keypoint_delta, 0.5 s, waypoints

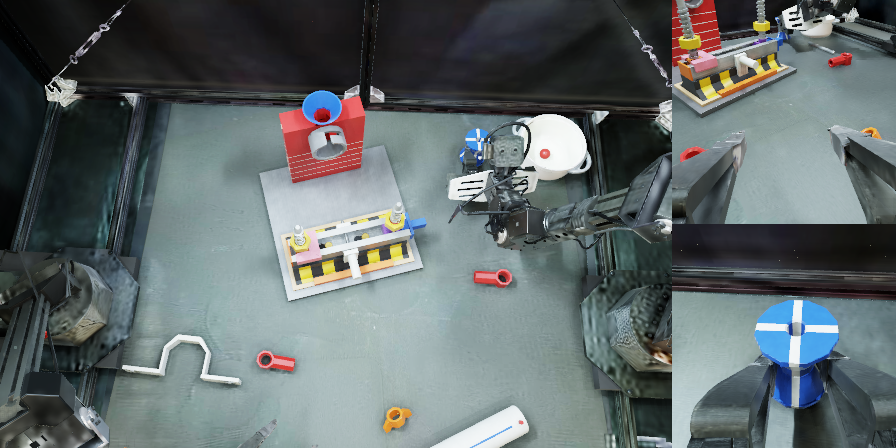R 253 901 486, -9 39 91, 100 2 9, 24. L -63 833 -3, 51 7 86, 86 -5 -50, 56. Camera 943, 0 93 36, 100 0 0

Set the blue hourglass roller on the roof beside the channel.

R481453517441531447388534458 L500500500504500498496500502
